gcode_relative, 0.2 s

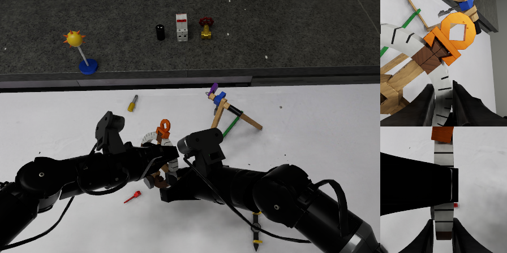R 251 2 215, 37 65 -67, 42 -76 -50, 14. L 286 10 244, 40 -76 -50, -6 -57 82, 17. Camera 91 -23 710, 48 -2 -88, -5 -100 0

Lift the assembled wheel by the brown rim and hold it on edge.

T1 G91 G1 X-0.3 Y0.1 Z-0.2 A0.0 B0.1 C0.0 S0.0
T2 G91 G1 X-0.3 Y0.7 Z0.5 A0.0 B0.0 C0.0 S29.3
